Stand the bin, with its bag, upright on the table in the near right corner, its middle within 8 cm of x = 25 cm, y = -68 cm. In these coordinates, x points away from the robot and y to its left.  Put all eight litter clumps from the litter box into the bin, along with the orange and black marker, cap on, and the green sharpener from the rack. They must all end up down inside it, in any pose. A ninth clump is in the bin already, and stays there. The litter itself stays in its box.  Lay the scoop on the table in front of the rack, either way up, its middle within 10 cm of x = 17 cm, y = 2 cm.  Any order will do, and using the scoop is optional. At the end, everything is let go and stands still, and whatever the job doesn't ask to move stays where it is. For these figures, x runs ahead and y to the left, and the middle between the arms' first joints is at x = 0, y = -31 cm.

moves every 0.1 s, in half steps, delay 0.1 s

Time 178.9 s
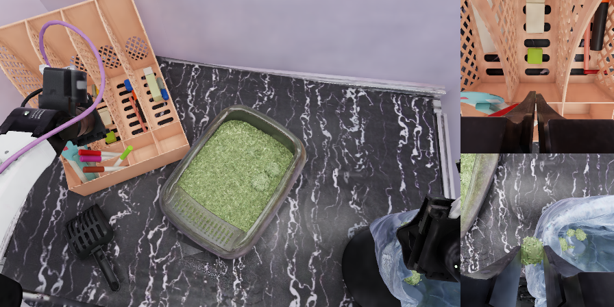C571 R575612255511580559599499483027 L421664319479585548592501540000

R617518418506528499490
R607552432504526499490
R568598466502512500490
R543620506506502499490
R522630537512492496490
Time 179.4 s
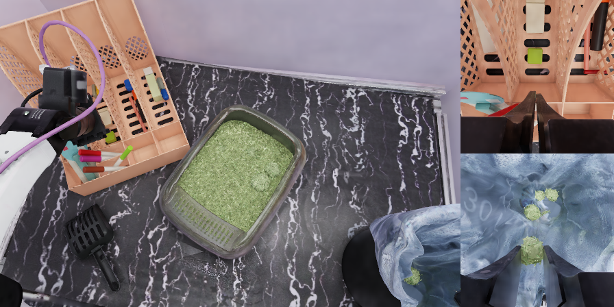C571 R594630233518590540591500460027 L421664319479585548592501540000

R518628554517490493490
R516616556521490493490
R516606554521492491490
R514592555521492495490
R510582555522490497490
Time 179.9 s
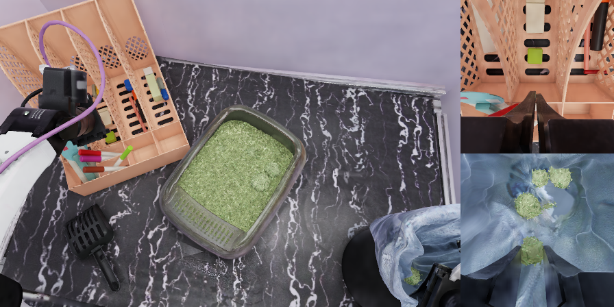C571 R592663230511595529592501461027 L421664319479585548592501540000

R506578554520490499490
R501578550517488504490
R501562550517490504490
R501550550519490503490
R505522552522492499514
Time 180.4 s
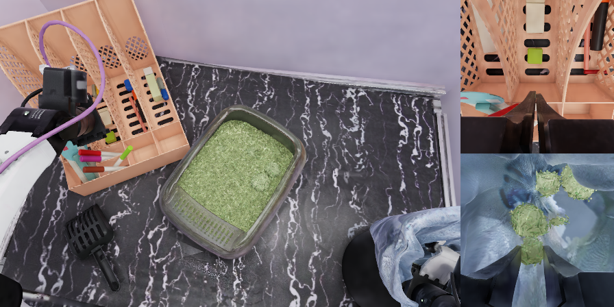C571 R590679229504597523592505462027 L421664319479585548592501540000

R509504551525492494514
R511492551525492492513
R511490547523492493500
R509490545521492495500
R508490543521492495500
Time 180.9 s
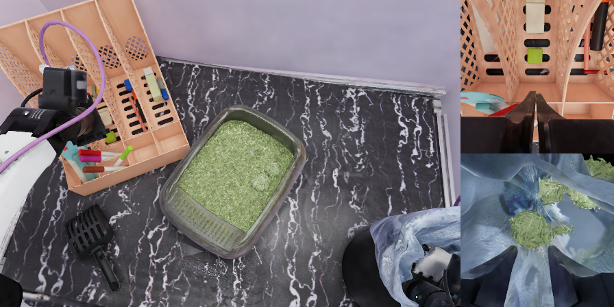C571 R591680230504597525593506463040 L421664319479585548592501540000

R508490541520494495500
R507490533517496493500
R506492527514498496500
R505492518510498497500
R506494511506500497500
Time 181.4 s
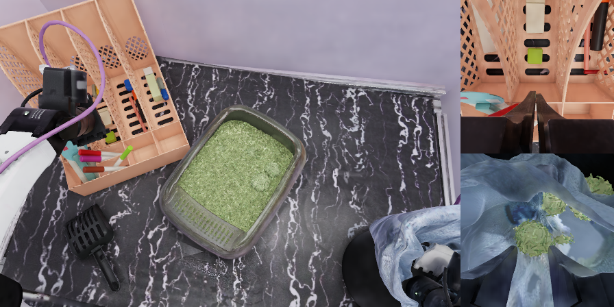C571 R591680235505595532594507466040 L421664319479585548592501540000

R505494505
R505496503
R503496504
R502498502
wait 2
R507472503505502495500
R511444506509502491500
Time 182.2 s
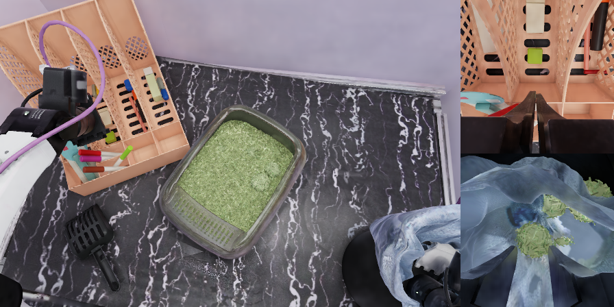C571 R591679235505594534594507466040 L421664319479585548592501540000

R520398511514504484500
R524364513516506482500
R522338511516506484500
R514332502512506486500
R506334487507506491500
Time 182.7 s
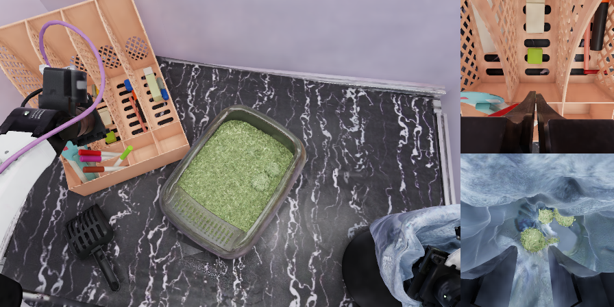C571 R596648244517583553594502466040 L421664319479585548592501540000

R501336478503506495500
R492340473502504498500
R484344474500502500500
R450378503496488503500
R417408528492478503500
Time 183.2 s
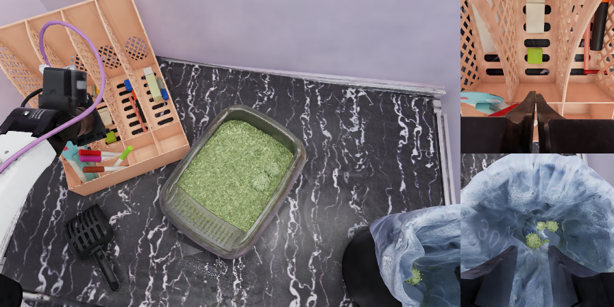C571 R593612247520573566596500471040 L421664319479585548592501540000

R381462560487466506500
R370496577486464504500
R375526589486468502500
R381536600490474499500
R389544611498482500500
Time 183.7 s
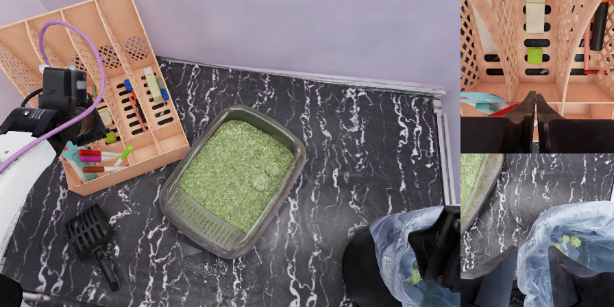C571 R567611261499577564600501501040 L421664319479585548592501540000

R392548623506486499500
R399562626510494501508
R404576629510500501508
R410594630510506501510
R412606630508510501505
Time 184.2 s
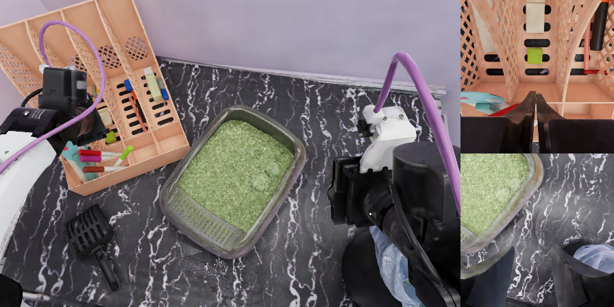C571 R545624282491577564599500514049 L421664319479585548592501540000

R412610630508510501508
R410608630510510501505
R410604630512510502508
R406592633514510502505
R411580628517510504507
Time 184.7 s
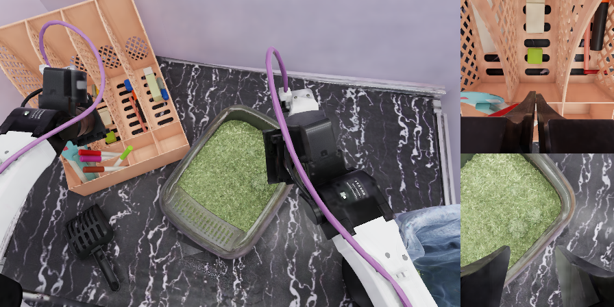C571 R526650302491578562599499515060 L421664319479585548592501540000

R418578619517510504500
R448578584513510504500
R472578557510510503500
R493548533508510503500
R503524524508510501500
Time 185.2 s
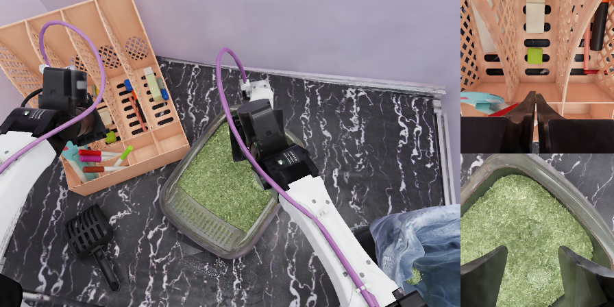C571 R514665316490574566599500515064 L421664319479585548592501540000

R505516518506510499500
R508518511502510498500
R509522507500508498500
R509524505498508498500
R507524503498506498500
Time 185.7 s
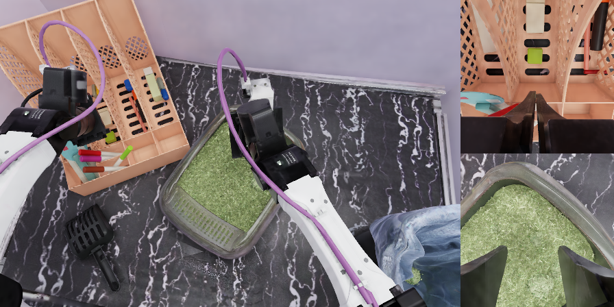C571 R514664318490572569599501514064 L421664319479585548592501540000

R506520501498506498500
R506512499
R502504500
hold
hold
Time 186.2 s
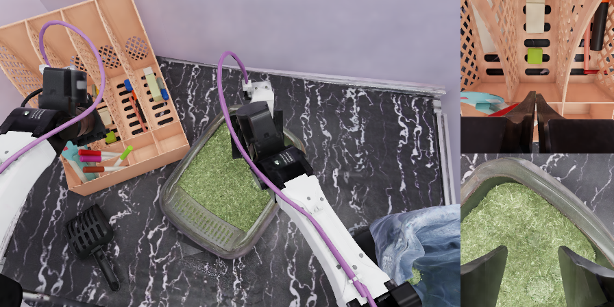C571 R515667318493573568599500511064 L421664319479585548592501540000

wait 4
R500526498
R500552500
R500584498
R496594503
R495586509
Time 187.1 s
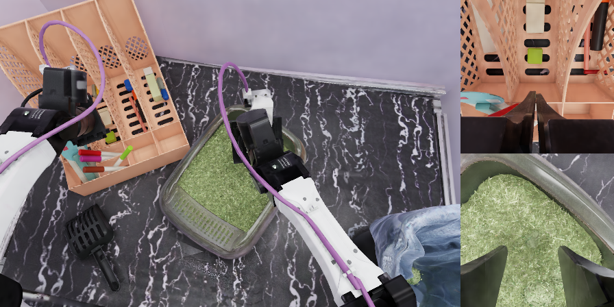C571 R516680317494574567599499511064 L421664319479585548592501540000

R494572511
R492544513507498503500
R492522513507498503500
R492506511507498503500
R495506505
